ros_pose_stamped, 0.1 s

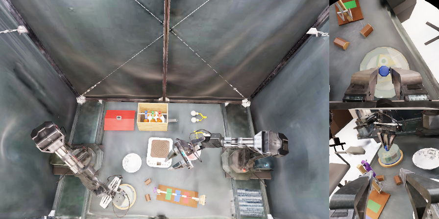R -54 -28 225, -49 84 -24, 85 40 -34, 40. L -203 218 77, -21 -45 -87, -89 45 -2, 20. Camera -226 7 1233, 43 -1 -90, 2 -100 2
right_pose: {position: {x: -0.0543, y: -0.0277, z: 0.2252}, orientation: {x: -0.509, y: -0.602, z: -0.207, w: 0.579}}
right_gripper: {position: 0.0397}
left_pose: {position: {x: -0.2028, y: 0.2178, z: 0.0769}, orientation: {x: 0.505, y: -0.823, z: 0.144, w: 0.215}}
left_gripper: {position: 0.0198}

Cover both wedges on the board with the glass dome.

right_pose: {position: {x: -0.0542, y: -0.0276, z: 0.2249}, orientation: {x: -0.510, y: -0.602, z: -0.207, w: 0.579}}
right_gripper: {position: 0.0401}
left_pose: {position: {x: -0.2028, y: 0.2227, z: 0.0740}, orientation: {x: 0.500, y: -0.828, z: 0.143, w: 0.208}}
left_gripper: {position: 0.0045}
